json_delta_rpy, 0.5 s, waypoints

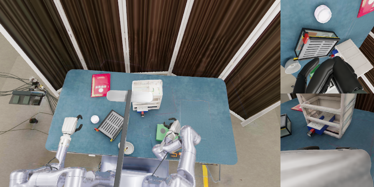R 410 -210 122, 66 60 -45, 63 -77 -10, 36, tips -14 95 116, -32 121 143, -31 74 86, -43 74 67, -58 71 57. L 335 364 200, 40 -58 -70, 88 5 47, 32, tips 20 95 119, 44 118 142, 34 77 77, 47 83 63, 62 81 51. Camera 10 -39 1320, 45 3 -89, 8 -100 1

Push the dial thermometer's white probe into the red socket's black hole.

{"right": {"position": {"x": -32.4, "y": -147.6, "z": 50.5}, "rotation": {"roll": -25.5, "pitch": -8.5, "yaw": 21.3}, "grip": 0.44, "thumb": {"thumb_x": 0.2, "thumb_y": 0.3, "thumb_z": -0.5}, "index": {"index_x": 0.0, "index_y": -0.8, "index_z": -0.2}}, "left": {"position": {"x": 0.0, "y": 0.0, "z": -0.1}, "rotation": {"roll": 0.1, "pitch": 0.0, "yaw": 0.0}, "grip": 0.38, "thumb": {"thumb_x": -0.2, "thumb_y": 0.2, "thumb_z": -0.4}, "index": {"index_x": -0.1, "index_y": -0.7, "index_z": -0.2}}}
